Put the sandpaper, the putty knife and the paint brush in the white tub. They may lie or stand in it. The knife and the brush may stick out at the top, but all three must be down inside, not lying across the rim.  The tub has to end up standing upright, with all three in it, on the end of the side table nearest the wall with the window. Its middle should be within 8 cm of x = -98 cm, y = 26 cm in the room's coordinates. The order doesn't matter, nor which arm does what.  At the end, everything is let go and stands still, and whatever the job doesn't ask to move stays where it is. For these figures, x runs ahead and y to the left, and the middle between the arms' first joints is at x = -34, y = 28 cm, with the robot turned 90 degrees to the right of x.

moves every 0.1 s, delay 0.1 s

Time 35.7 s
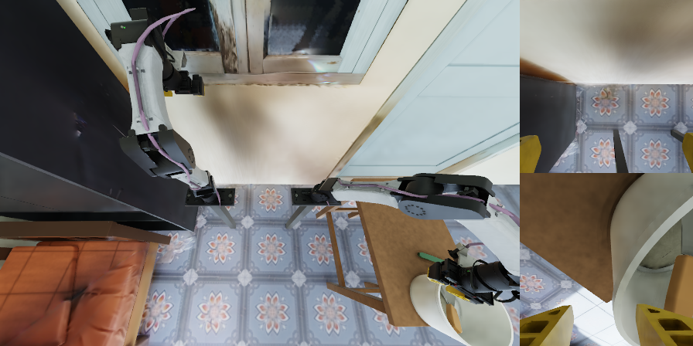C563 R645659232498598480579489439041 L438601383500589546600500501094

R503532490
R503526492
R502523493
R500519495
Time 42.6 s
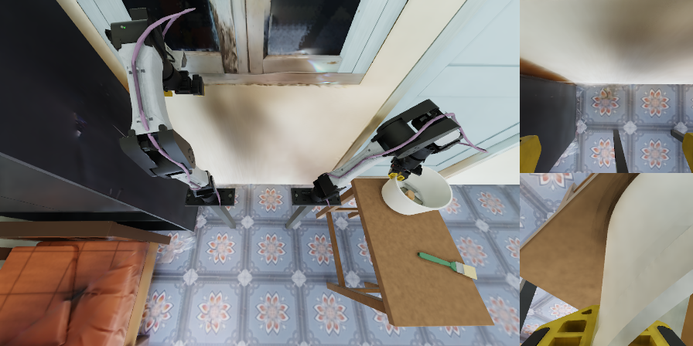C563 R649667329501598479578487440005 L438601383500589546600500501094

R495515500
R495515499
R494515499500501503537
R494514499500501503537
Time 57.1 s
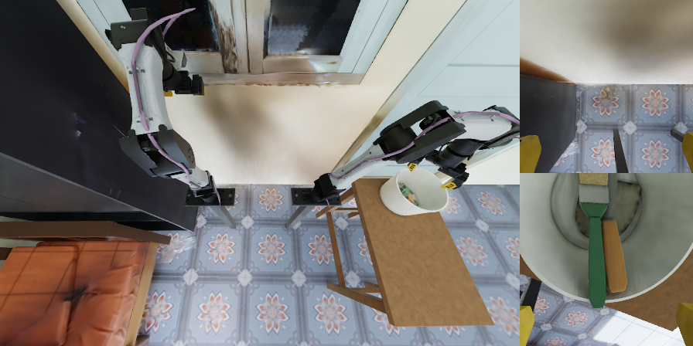C563 R659642317508597479560479423094 L438601383500589546600500501094

R500496500
R501496500
R501496500
R501498500
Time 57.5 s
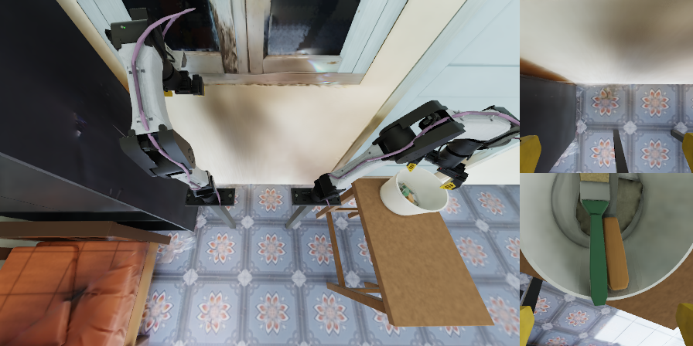C563 R658641317508597479560478423094 L438601383500589546600500501094

hold
hold
hold
hold
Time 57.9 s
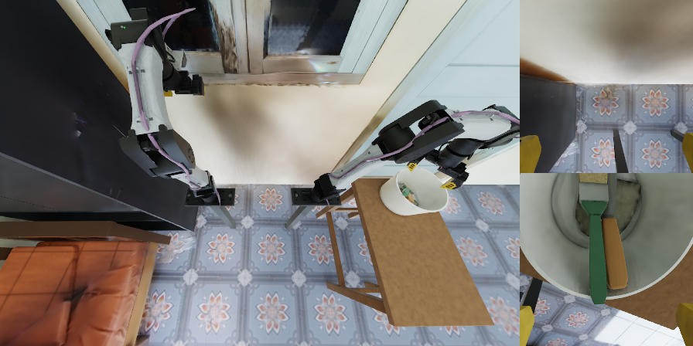C563 R658641317509597479559478423094 L438601383500589546600500501094

hold
hold
hold
hold
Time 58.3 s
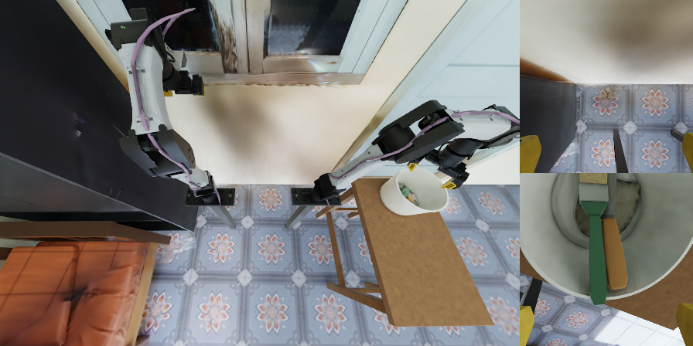C563 R658641317509597479559478423094 L438601383500589546600500501094

hold
hold
hold
hold
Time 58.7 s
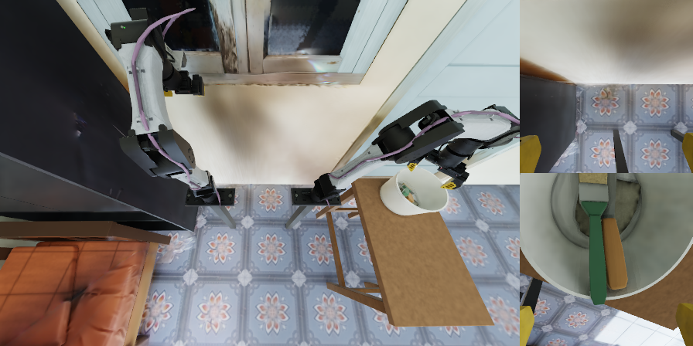C563 R658641317509597479559478423094 L438601383500589546600500501094

hold
hold
hold
hold
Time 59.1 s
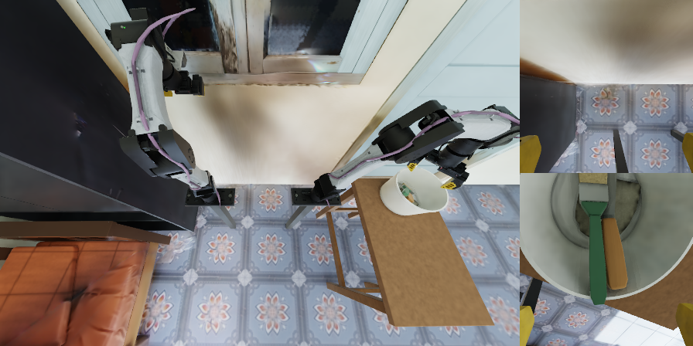C563 R658641317509597479559478423094 L438601383500589546600500501094

done
